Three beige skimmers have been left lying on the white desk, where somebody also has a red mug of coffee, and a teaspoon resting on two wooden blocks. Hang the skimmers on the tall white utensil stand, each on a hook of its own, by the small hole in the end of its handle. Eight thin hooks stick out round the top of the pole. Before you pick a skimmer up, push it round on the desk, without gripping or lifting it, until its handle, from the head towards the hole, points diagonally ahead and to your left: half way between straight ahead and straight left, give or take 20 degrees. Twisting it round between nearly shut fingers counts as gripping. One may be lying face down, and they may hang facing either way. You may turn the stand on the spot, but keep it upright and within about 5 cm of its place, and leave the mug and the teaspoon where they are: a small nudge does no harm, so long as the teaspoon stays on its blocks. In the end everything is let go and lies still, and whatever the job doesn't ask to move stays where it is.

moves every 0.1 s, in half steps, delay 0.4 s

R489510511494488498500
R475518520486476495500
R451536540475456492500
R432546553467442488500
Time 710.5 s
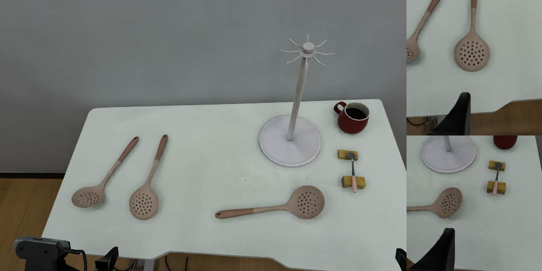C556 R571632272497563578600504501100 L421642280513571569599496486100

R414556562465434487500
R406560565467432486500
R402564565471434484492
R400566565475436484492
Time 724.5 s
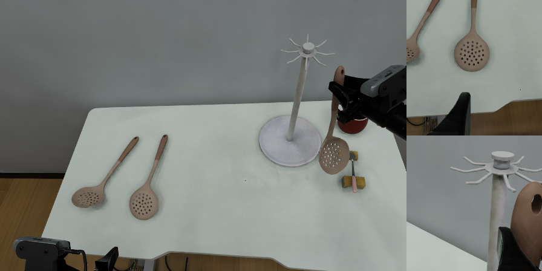C556 R553623358449513585586500552024 L421642280513571569599496486100

R489502519
R495502512
R498500506
hold
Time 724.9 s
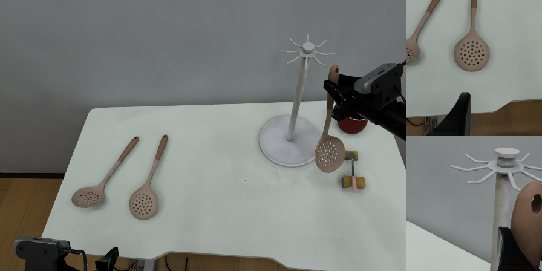C556 R550625361448514584585501552024 L421642280513571569599496486100

hold
hold
R498498504
R496498506
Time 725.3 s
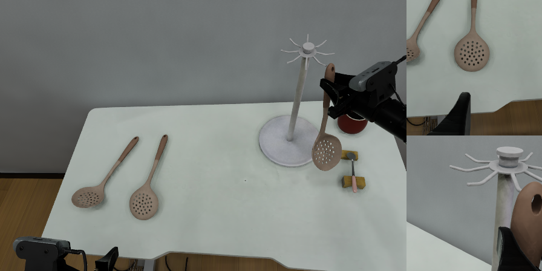C556 R550625363448514584585501552024 L421642280513571569599496486100

R495498508
R495500508
R495502510
R493504513
R491504515
R491504517
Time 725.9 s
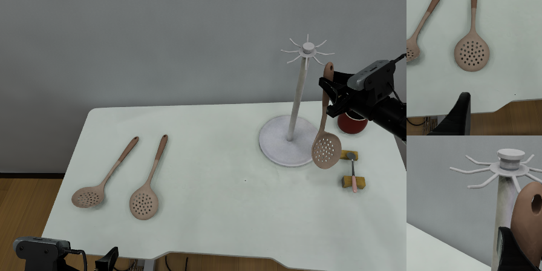C556 R549625364448514584585500552024 L421642280513571569599496486100

R491504517
R491504517
R495502510
R498500506
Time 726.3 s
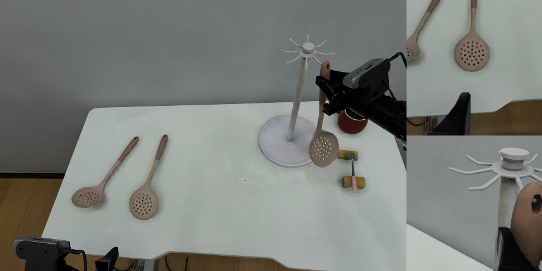C556 R547626366448514584585500552024 L421642280513571569599496486100

hold
hold
hold
hold
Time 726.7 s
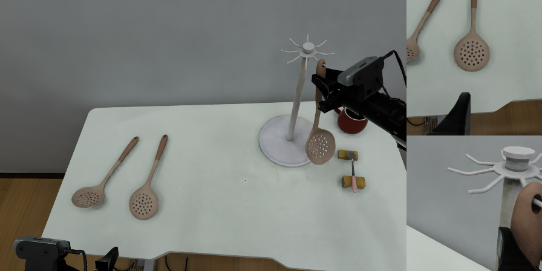C556 R546627368448514584585500552024 L421642280513571569599496486100

R498498504510500505490
R496500506519500511490
R494498506523498514490
R494498502523498514490
R496498500515500511515
R498498496508500505515
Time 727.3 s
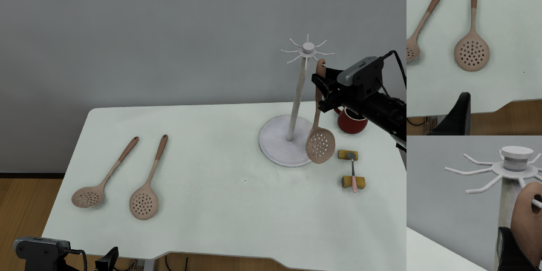C556 R546627369448510585585499552024 L421642280513571569599496486100

R498498496504500504512
R498504494
R498506494
R496508494
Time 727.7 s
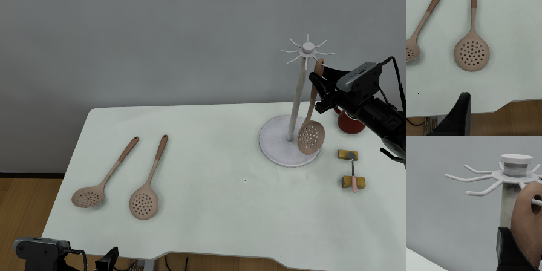C556 R546626371448499586586499552037 L421642280513571569599496486100

R498510494
R498508496
R498504498
hold
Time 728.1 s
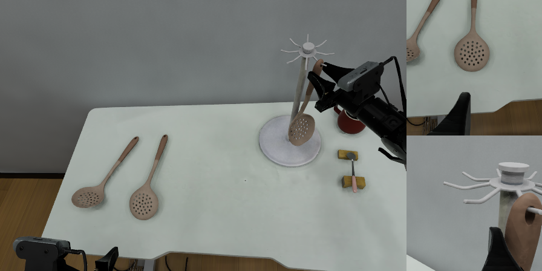C556 R546626370448498586586499552037 L421642280513571569599496486100

hold
R513500479 L497508520492500505500
R523500460 L493516543485498511500
R543500431492510499500 L486528577475500516500
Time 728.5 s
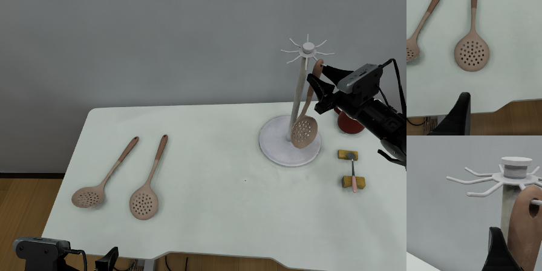C556 R546627370448498585585499552037 L421642280513571569599496486100

R562494413486522497500 L481536600469500520500
R573502406474542496500 L478542616469504518500
R582518410459558493500 L475546620471506516500
R584528418451560492500 L471548626475510512493
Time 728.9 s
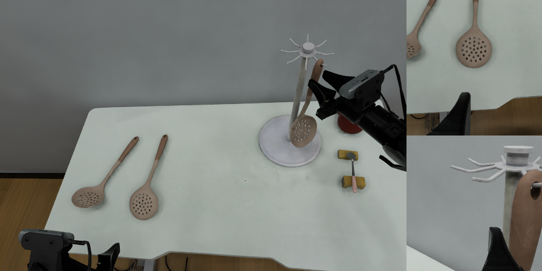C556 R548629364449500586586502551037 L420644285509577563599499487100

R578532420447556492500 L474548634476512508493
R572532421447546492500 L470554643480514505492
R568534417445538492500 L468560645482514503500
R564532415443530492500 L467566647486516501494
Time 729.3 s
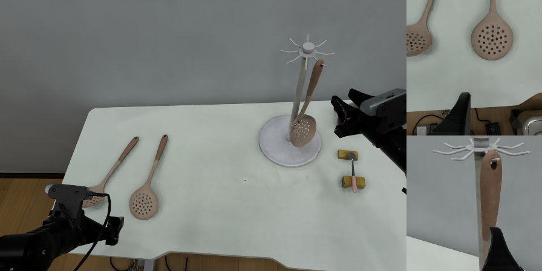C556 R559629349472517594596505527037 L416653302502589545599506484097

R560530413441524490500 L466570645488516499500
R549518428451516492500 L464572643492516499495
R540510443461512493500 L464574641494514498500
R526502466478508496500 L464576639496514498495
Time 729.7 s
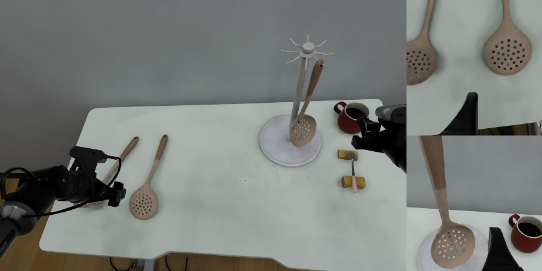C556 R570634336495545589600504503037 L411664325503595531597505475088

R515496483490506499500 L464578639498514498500
R510492493 L464580635502516496500
R510488497 L465584631502516496500
R508488497 L469590623504516496500
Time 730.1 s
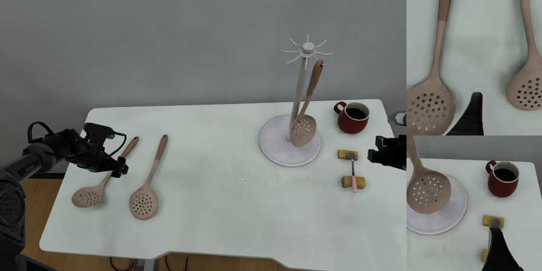C556 R575637326503565576600500496037 L406677348507597525594502467082

R508488497 L469594619504516498500
R508490499 L475596600506514498500
R506494500 L478596584506512498500
R502498500 L486578553504508498500
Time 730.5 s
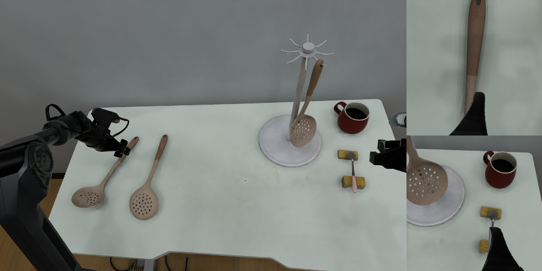C556 R576637326504566575600500496037 L399691371510596527591502460080

L492558533502506498500
L497528514
L498510506
hold
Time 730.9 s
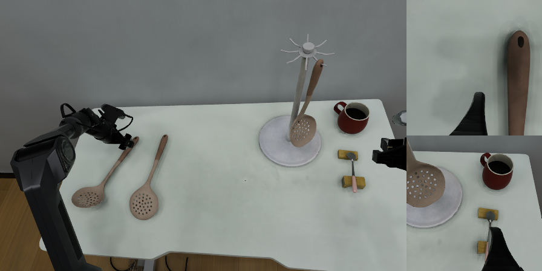C556 R576636325505566575600499494037 L395708385512595529588503453080

hold
hold
L501518508
L503536514
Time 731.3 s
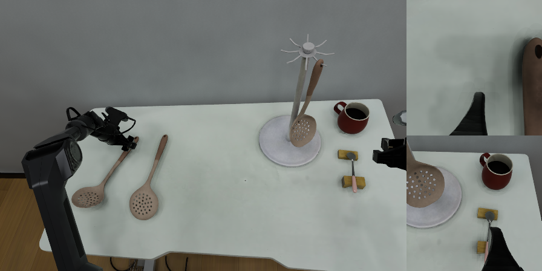C556 R577636325505566575600499494037 L395712387513595529588503452080

L503550512
L503554508
L491536511
L477516518
L450502524500484500500
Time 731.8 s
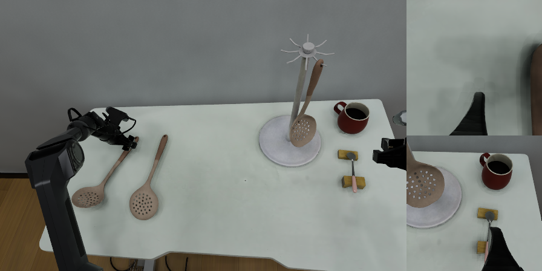C556 R577636325505566575600499494037 L395716389513595529588503452080

L429502523500466500500
L407502517498448498500
L395502512496440498500
L388502502496436500500
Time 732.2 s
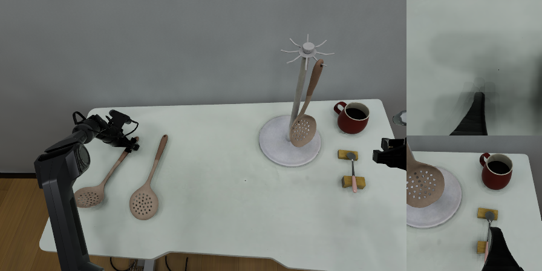C556 R577636325505566575600499494037 L393720392514594530588502453080

L387504492496436500500
L389502484496436500500
L390502476496434500500
L391506462496434500500
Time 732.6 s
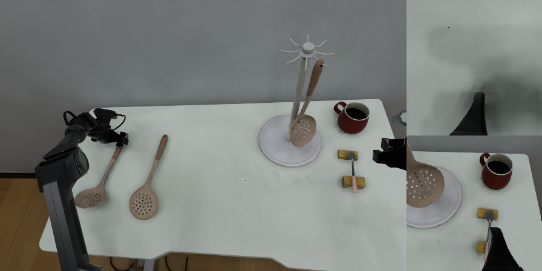C556 R577636325505566575600499494037 L377720395505595532598501481080

L394506456496434500500
L398502447498436500500
L401504439498436500500
L422504446498450500500
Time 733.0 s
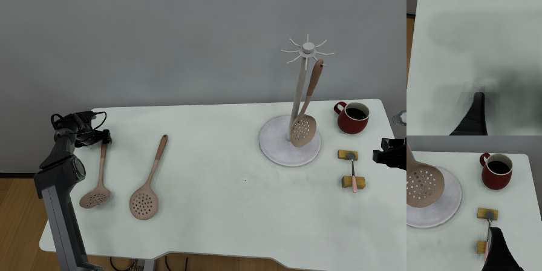C556 R577636325505566575600499494037 L360720393493595530599502517080

L439504454498464502500
L477502482500482502500
L504502502500492500500
L519502511502496498479
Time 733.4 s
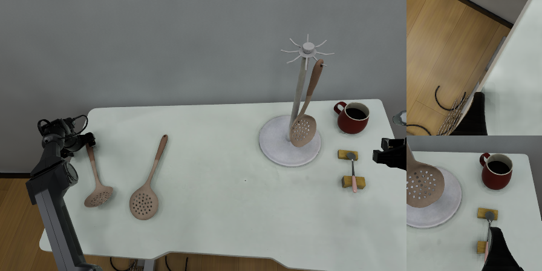C556 R577636325505566575600499494037 L346720386484595526587501549080

L525504516502498496479
L527504516502500496477
L525504514502500498486
L521504511502500498493
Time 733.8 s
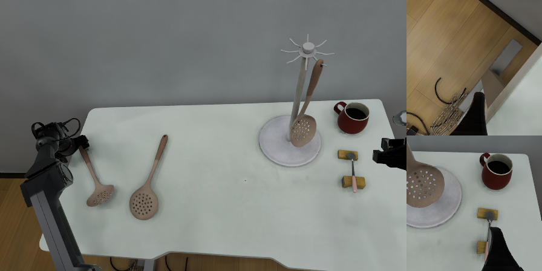C556 R577636325505566575600499494037 L343720384482595525583501556070

L515504507
L512504505
L512504505
L512504505
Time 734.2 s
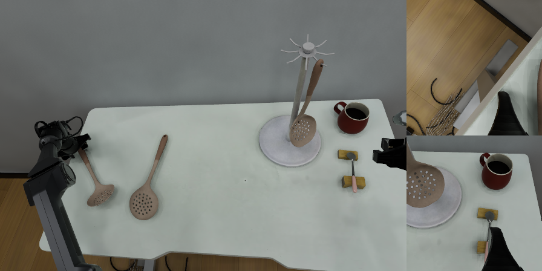C556 R577636325505566575600499494037 L345721385483595525583500556047

L510504505
L510504503
L508502501
L504502500
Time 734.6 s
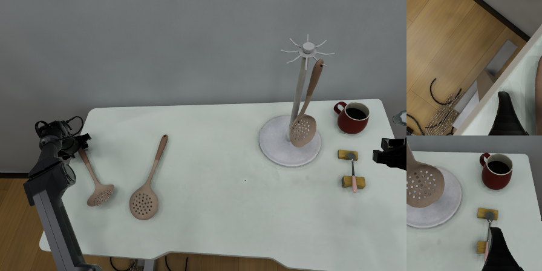C556 R577636325505566575600499494037 L345721386483595526583500556047

L502504498
L502504498
hold
hold
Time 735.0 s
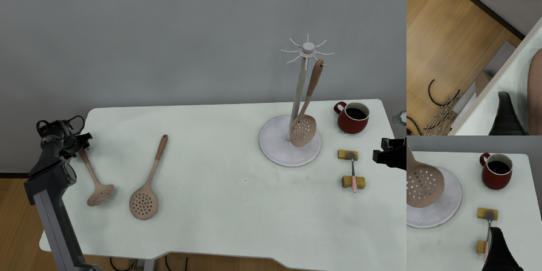C556 R577636325505566575600499494037 L346721386483595526583499556047

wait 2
L502502498498500500460
L502502498498500500460
L500502498498500500469
L498502496498500500477
L498502498498500500477
L498502498500500500477
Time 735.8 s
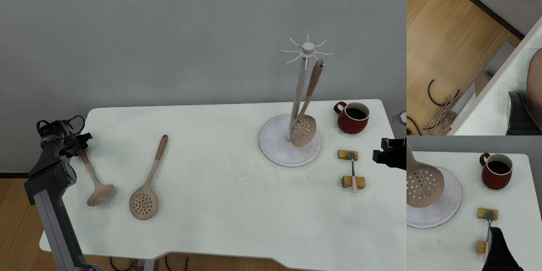C556 R577636325505566575600499494037 L347721386484595526583499556024

hold
hold
hold
hold
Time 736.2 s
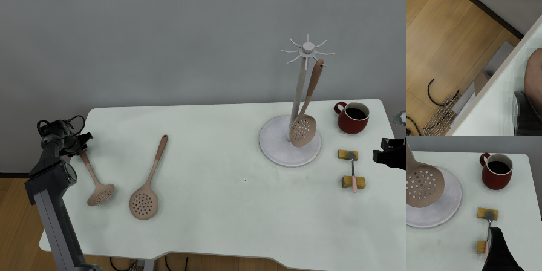C556 R577636325505566575600499494037 L347721387484595526583499556024

hold
hold
L500480498
L500460498
L524426498500502500490
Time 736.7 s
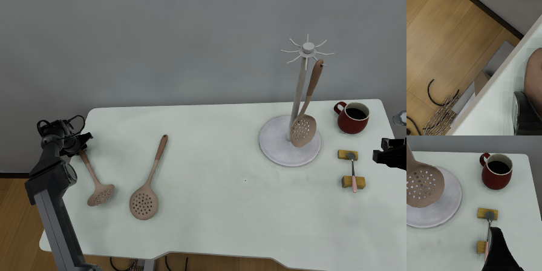C556 R577636325505566575600499494037 L347721387484595526583499556024

L542392505502504502490
L575366515510508505490
L594354527521510509490
L610362526527514510490
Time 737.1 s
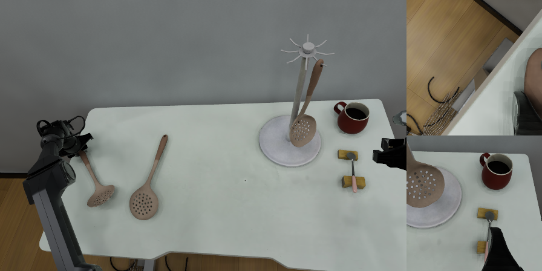C556 R577636325505566575600499494037 L349720384485596523583499556024

L616372524531514510490
L620382517535516510490
L621386515539518507490
L623388515542520505490
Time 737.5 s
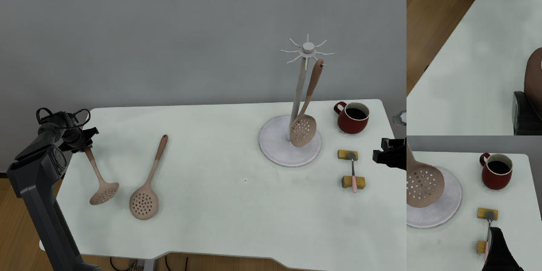C556 R577636325505566575600499494037 L365704382487596525586498551024

L627388515544522503490
L629388515548522499490
L633388512550524496490
L633388510552526494490
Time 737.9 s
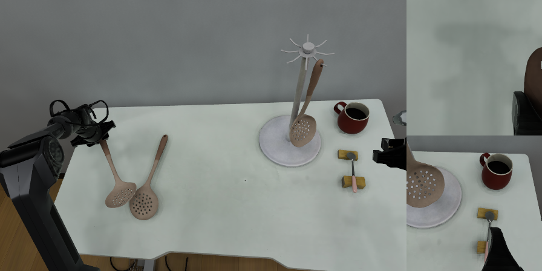C556 R577636325505566575600499494037 L387691380489591539591494542024

L635388508554528492490
L637388506555532490490
L639386504555534488490
L641386502555536486490
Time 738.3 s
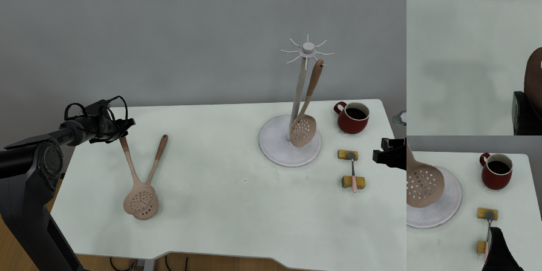C556 R577636325505566575600499494037 L409680378497582557595485528024

L642384500555538486490
L644382498557540486490
L644380494557544484490
L644378490557546486490
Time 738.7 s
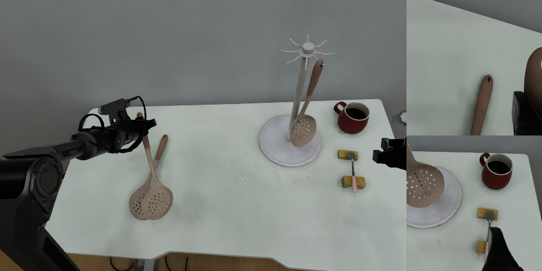C556 R577636325505566575600499494037 L431669375513567573597475505024

L645378487557548486490
L647378483557550484490
L647378479559550484490
L649380477559550484490
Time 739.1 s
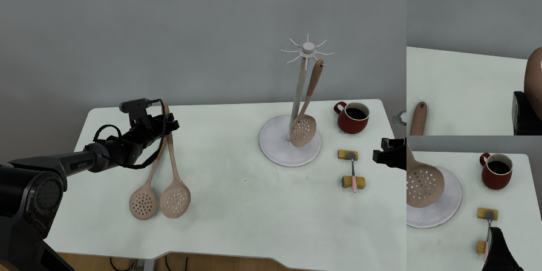C556 R577636325505566575600499494037 L454657372535547581593471476024

L651382477559550486490
L651382481561548486490
L649382479561548486490
L641390486557540486490
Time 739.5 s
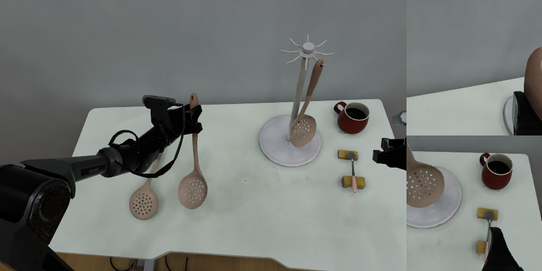C556 R577636325505566575600499494037 L477645367559524577580474446024

L634396490551534486490
L606412500539524489490
L581426506529516490490
L555442512522508492490
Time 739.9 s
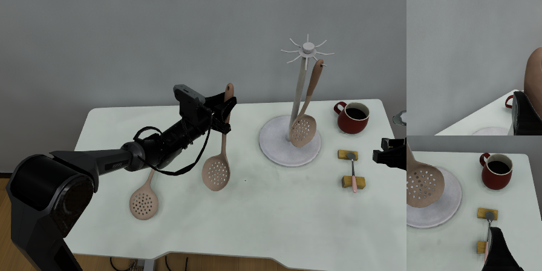C556 R577636325505566575600499494037 L501634364578503562562487423024

L541452515516504493490
L525458510512502495490
L513460507510500495490
L506458504510500493490
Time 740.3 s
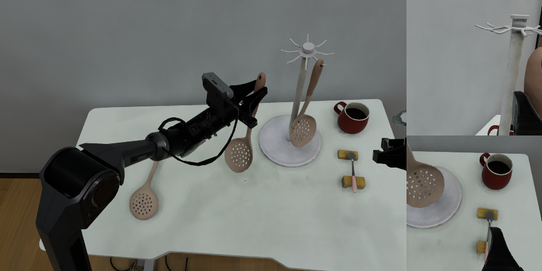C556 R577636325505566575600499494037 L516628365584493553553496415024

L504456504512500493490
L504454504512500493490
L504454504512500493490
L502460502510500493490
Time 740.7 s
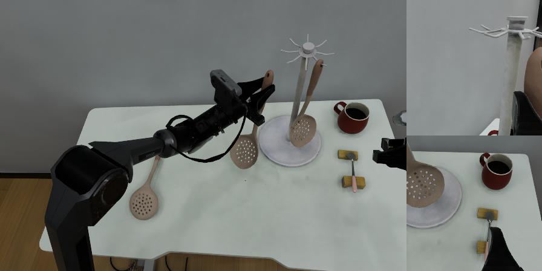C556 R577636325505566575600499494037 L518629366585493553553497415024

L500470500506500494490
L500478498504500496490
L500482498
L500486498
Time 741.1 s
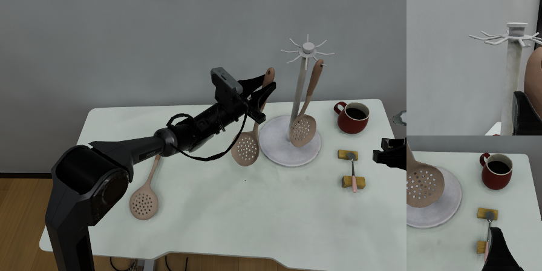C556 R577636325505566575600499494037 L519626367584491553553498415024

L500490498
L500496500
hold
hold
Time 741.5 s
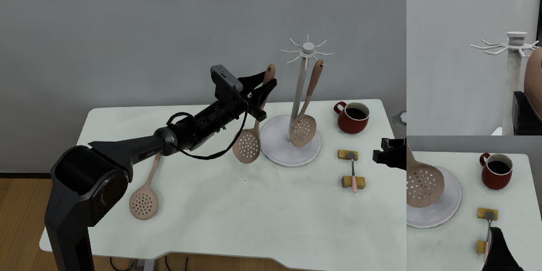C556 R577636325505566575600499494037 L519624367584489553553499415024

hold
hold
L506502504500504502490
L512502505498506504490
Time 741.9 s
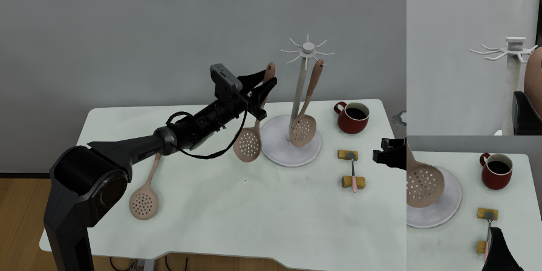C556 R577636325505566575600499494037 L519623367584489553553499415024

L519506509498506504490
L521520511496502506490
L523530512494500506490
L525534512492500507490
L523532512492500507490
L519530515494500504490
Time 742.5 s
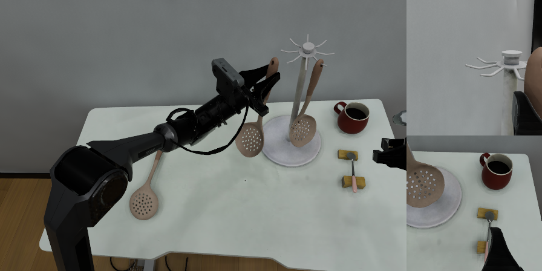C556 R577636325505566575600499494037 L521620367585486550551501414024

L513528513494500504490
L507528510494498504490
L502528506492498505490
L502526504492500505490
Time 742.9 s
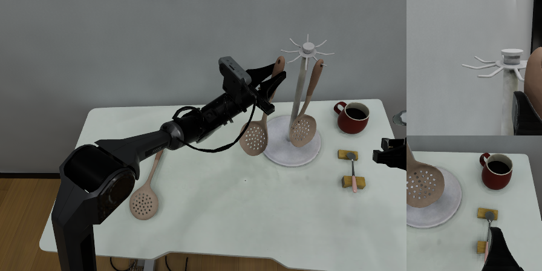C556 R577636325505566575600499494037 L525621368586487550550501414024

L502526506494500504490
L502526506494498504490
L500522504494498504490
L500514502
